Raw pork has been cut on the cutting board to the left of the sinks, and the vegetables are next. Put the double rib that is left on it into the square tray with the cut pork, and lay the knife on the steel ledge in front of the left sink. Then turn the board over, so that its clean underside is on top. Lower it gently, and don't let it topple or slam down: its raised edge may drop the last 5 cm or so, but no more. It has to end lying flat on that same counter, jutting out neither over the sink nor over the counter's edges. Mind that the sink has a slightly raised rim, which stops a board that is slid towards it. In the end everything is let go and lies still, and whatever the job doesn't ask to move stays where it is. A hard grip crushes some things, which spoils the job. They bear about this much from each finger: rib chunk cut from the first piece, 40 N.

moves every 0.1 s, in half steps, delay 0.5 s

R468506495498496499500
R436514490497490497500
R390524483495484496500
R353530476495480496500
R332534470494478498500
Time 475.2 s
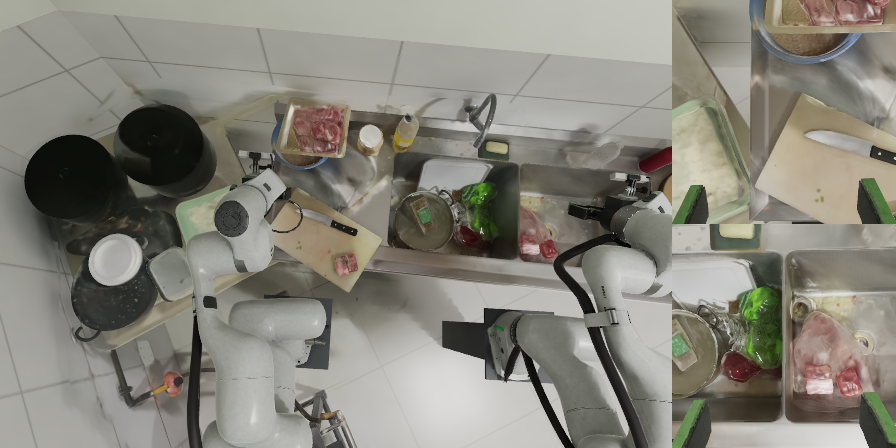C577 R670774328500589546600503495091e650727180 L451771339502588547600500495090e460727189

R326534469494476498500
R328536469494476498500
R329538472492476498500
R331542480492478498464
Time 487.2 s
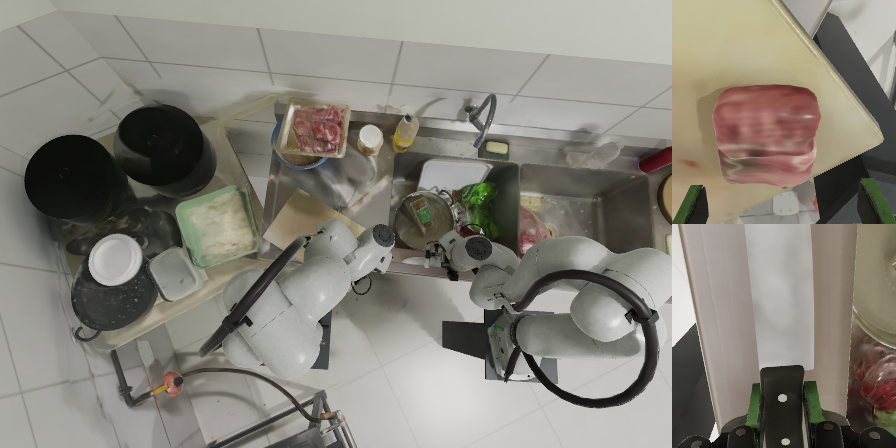C577 R600867298503600499511501599027e642705265 L507853294472595488535498406090e469700249

hold
hold
hold
R504496501
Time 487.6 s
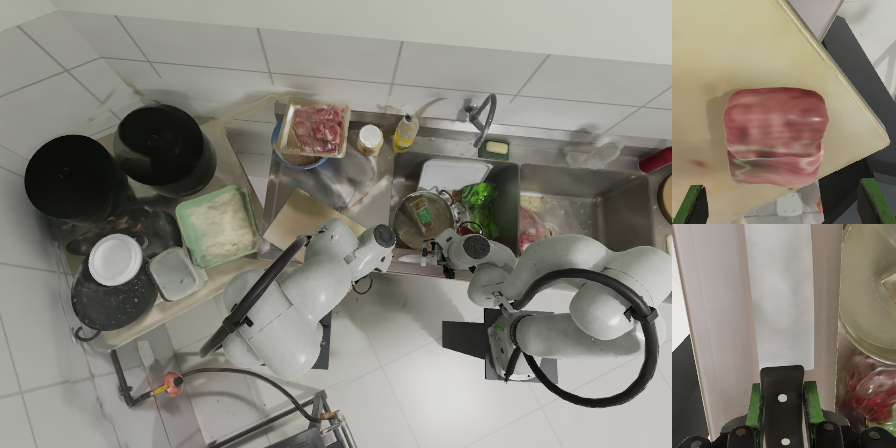C577 R596867300500600501510499600027e641705266 L507853295472595490535500406090e469700249

R504498501
R504498501
R504498501
R504498501
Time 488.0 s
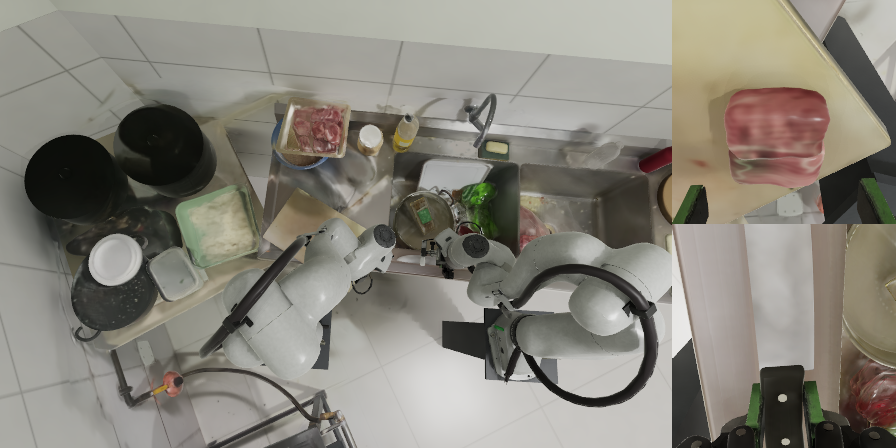C577 R596867300499600499510501600027e641706267 L507853295472595490535500406090e469700249

R504498501
R504496501501498498530 L501518504501506498500
R504496501501498498530 L504538507501512498500
R504496501501498498530 L505552506498512499500
R504496501501498498519 L503562497496510501500
R499486502501500496505 L503560490494506500500
R495476503502500494500 L503556488492502500500
R491470502502500492500 L505540491492500500500
R489466503503500490500 L504526493494498500500
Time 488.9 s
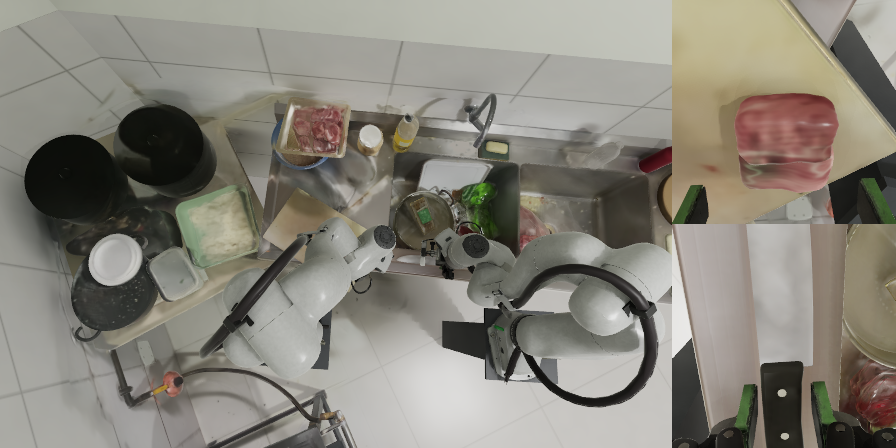C577 R596867300499600499510501600044e641706267 L508853298472596493531503405090e470701250

R486468504503500490500 L506518495496498501460
R482470505503500490500 L505512497496498501460
R477472506502500492500 L505512497496500501460
R472476504500500494500 L503512497496500501460
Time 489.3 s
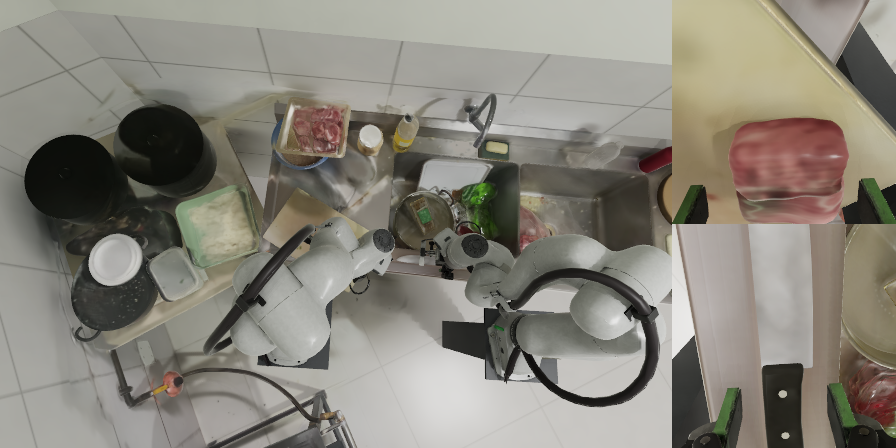C577 R595866300500600500510500600057e641705266 L507859298472596495528503404090e473701257

R475482501 L502514494496500501460
R480488498 L502514494496498501460
R487494496 L502514494496498501460
R490496493 L502512494496498501460
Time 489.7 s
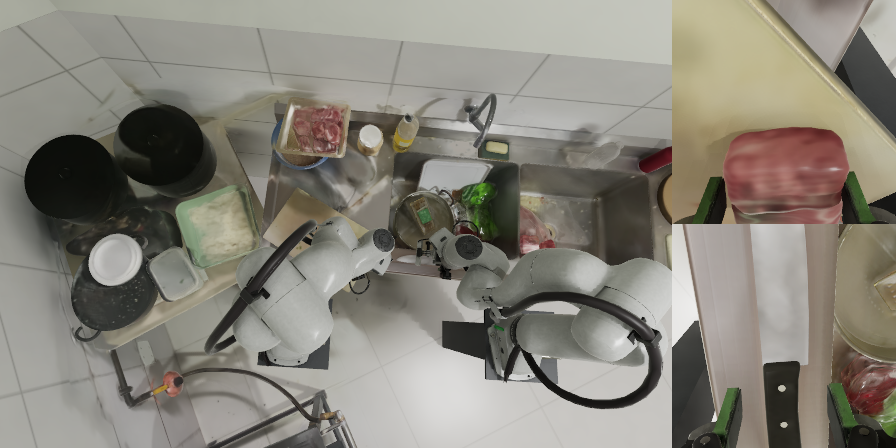C577 R592861300504600502509497600057e639703257 L508861297472596493528501404064e475702260

R491498493 L502512494
R491496495 L502512494
R494498498 L502512494
L502510494
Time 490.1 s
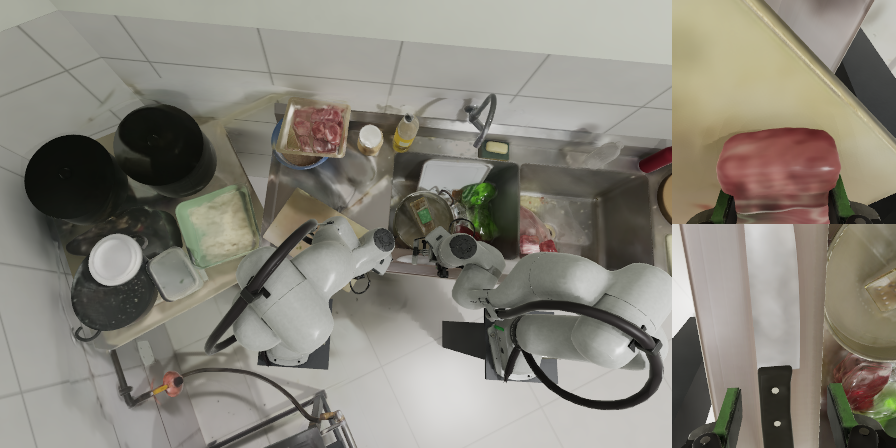C577 R590859302506600503508496600057e638703254 L508861297472596493528501404055e475702260

L502510494
L502510494
L502510494
L502510494
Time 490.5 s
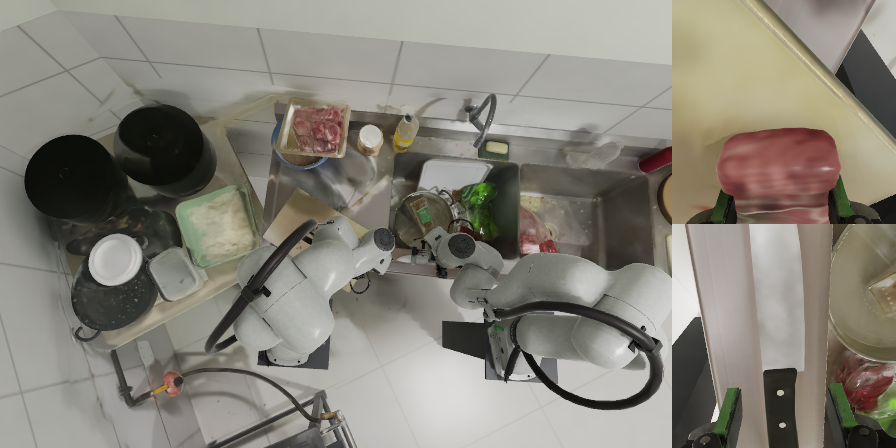C577 R589859301507600502509497600057e638703254 L508862297472596493528501404055e475702261

L502510494
R491496502502500492500 L496482501
R481490501504500487500 L491452508
R464482502509498477500 L480406527498500499490
R450478500513496470500 L470364547
R425476493519490462500 L458334573501510496490
R406476487523486457500 L450322588504514495490
R385480479531480457500 L446332599502516492490
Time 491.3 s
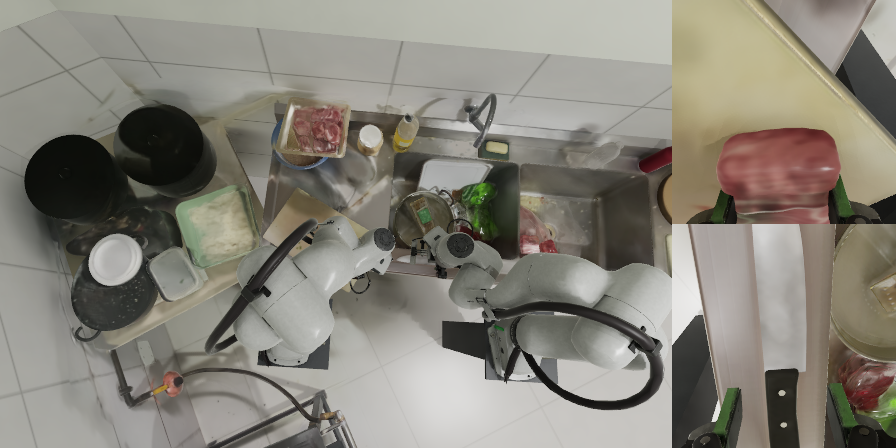C577 R589859301508600501509498600057e638703254 L508861297472596492528501404055e474702260

R372486474534478460500 L447348603500516492490
R371498471543472467500 L448372616498518493490
R376510475548470472500 L447388626497520495490
R384522477551466481500 L448404637495520496490
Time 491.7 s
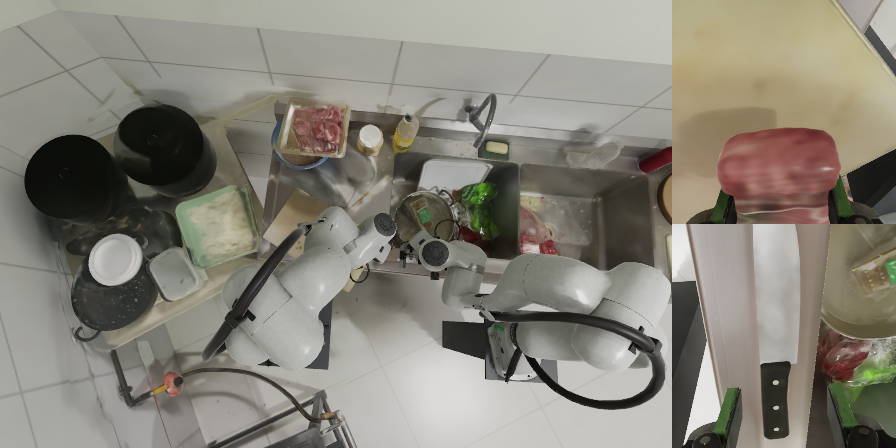C577 R584853301527596511503488599057e636704255 L504847306470595492527500404055e468701250

R389528481555464491500 L450416644493520496490
R397532483556460502500 L452432653493520496490
R401532484556458508500 L454446660492520498490
R407536484554454516500 L455462664490520497490
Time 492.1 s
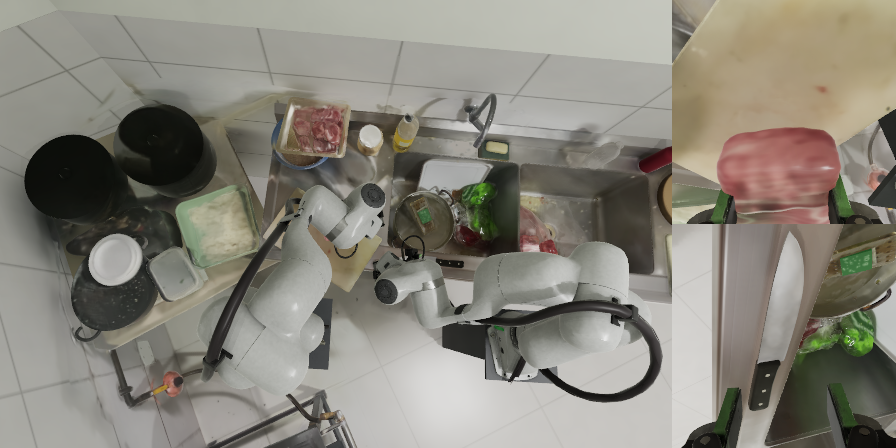C577 R569846295544583535483470594057e626709264 L496826324472596496521503402055e461701239

R411538483552452523500 L456472666490520499490
R418544483547450530500 L457484671492522500490
R426548483544448536500 L456492673492522498490
R436554484538446540500 L458508673492524498490
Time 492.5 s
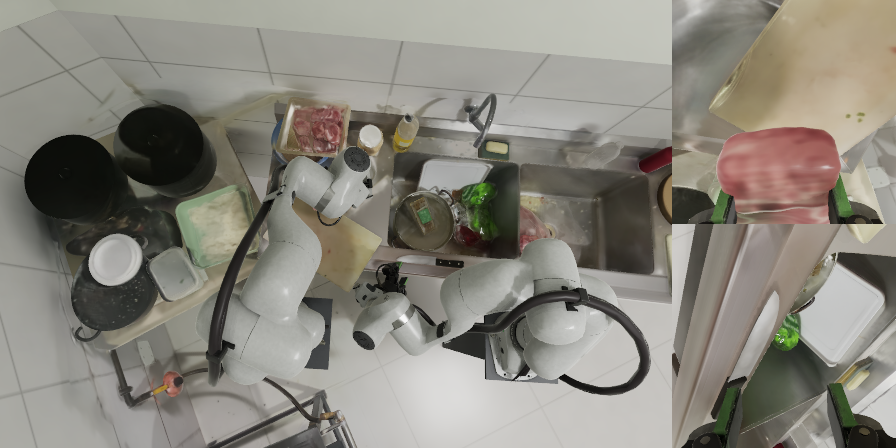C577 R554845290540565564462448576057e610718267 L488814346474597500514504401055e462700246

R443556481533444543500 L460522674495524496490
R450560479527442545500 L466544663497524497490
R454562478522440546500 L472562654497522497490
R459566478515438548500 L482570620497518497490
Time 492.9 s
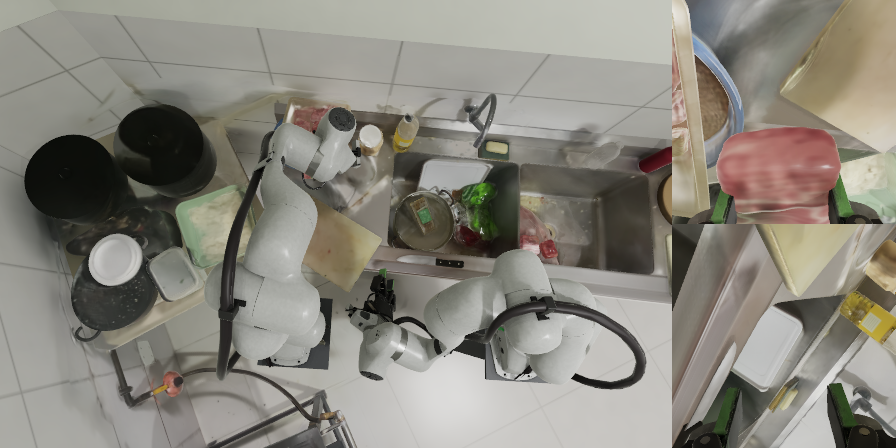C577 R541846287517546587452427548057e600724262 L480811370475597501506503400055e464702263

R464570475509436548500 L492570591499514498490
R470574475503434547500 L502556559499510498490
R477578472499434548500 L506538537499508498490
R483580472493434546500 L507520521501508498490
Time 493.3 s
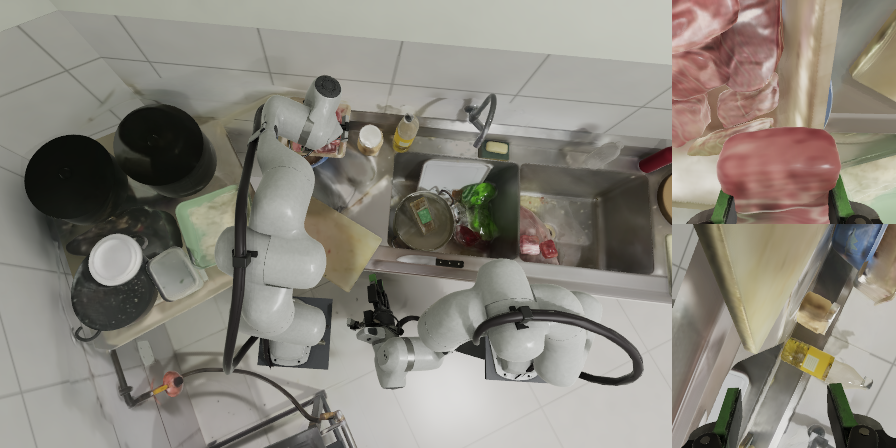C577 R532850286485528595459411519057e593729258 L472816394476597502497501400055e467708283

R486584471488434542500 L508510515501508498490
R496574472485452529500 L508504509501508498490
R505560474485468515500 L508500509501508498490
R508546473486480506500 L508498509501508498490
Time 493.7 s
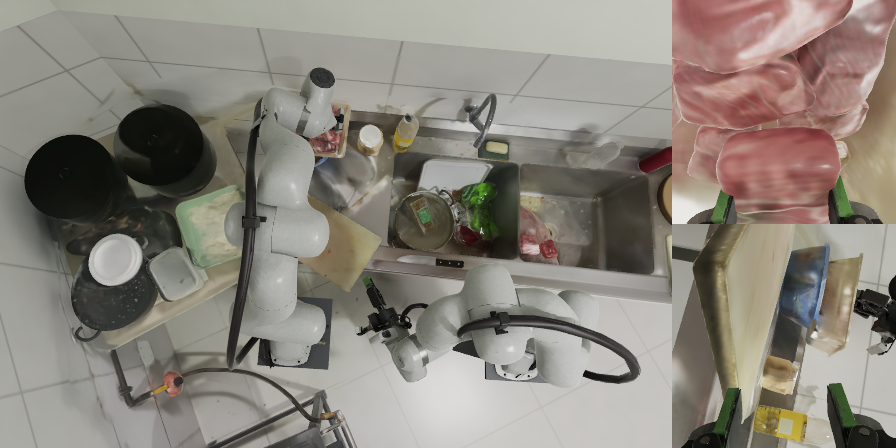C577 R525855285453510588478402499057e587736256 L469830407476597501494500400055e468716298

R504536472487484502500 L508498509501508498490
R503534474487486502500 L508498509501508498490
R505534476487488502500 L508498509501508498490
R509534482488490499500 L509498507501506498490
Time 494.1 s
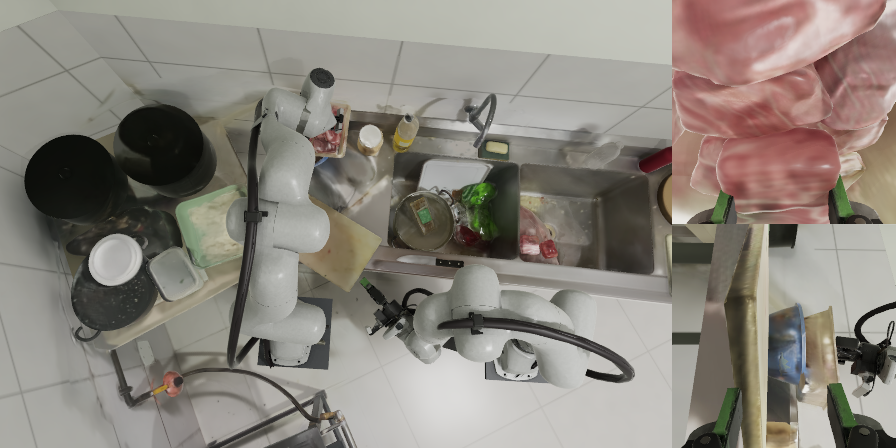C577 R522861285431497573498400494057e582745256 L468833408476597501494499400055e468718300

R512530489490494497500 L509498505
R508520494494496498500 L507498504
R502508499 L508498502
L506498500
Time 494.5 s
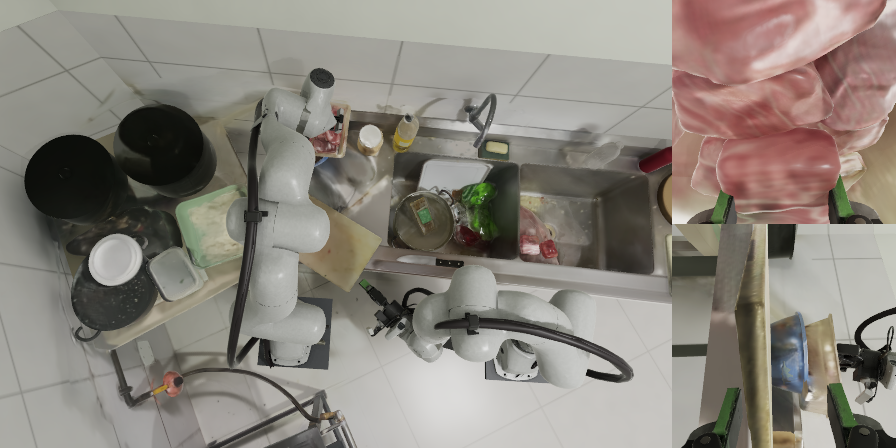C577 R522862283429496570500400495057e581747256 L469833408476597501494499400055e468718301

R498496501 L506498500
R498496501 L505500497
R498496501 L505500497
R497496503 L503500497
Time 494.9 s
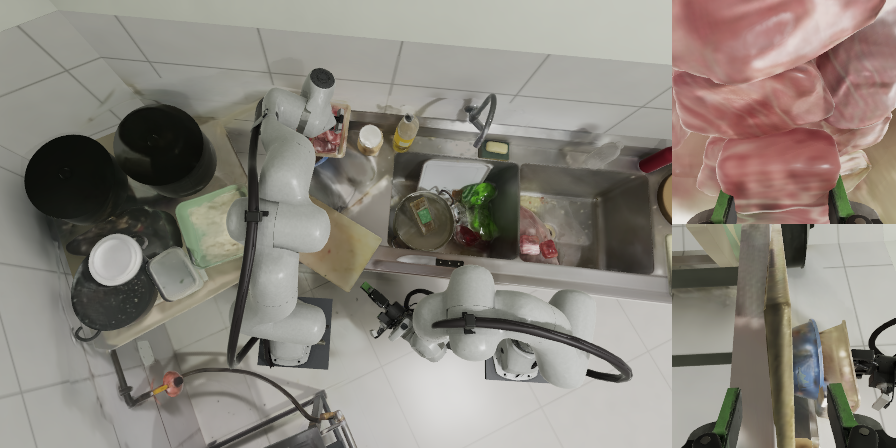C577 R523866281426500567500400500057e580749256 L469833409476597502491500400055e468718301

R498496501 L503500497
R498496501
R497496503
R499496504
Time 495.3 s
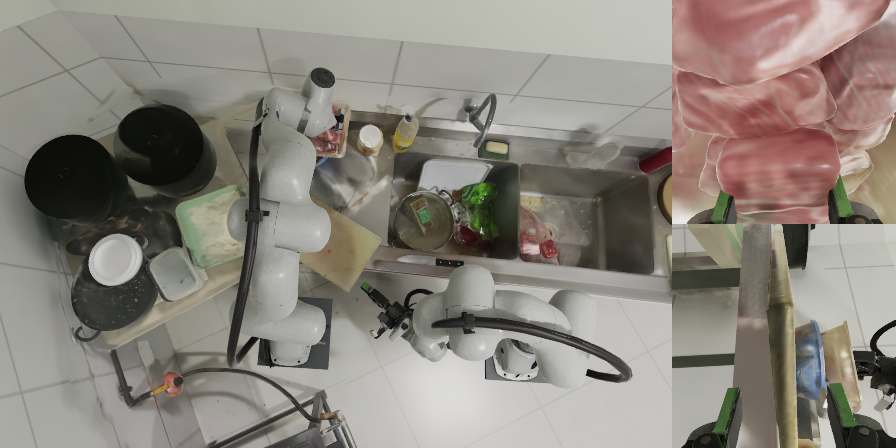C577 R523866281426500567500400500057e580749256 L469832409477597502491500400055e468718301

R499496502
hold
hold
hold
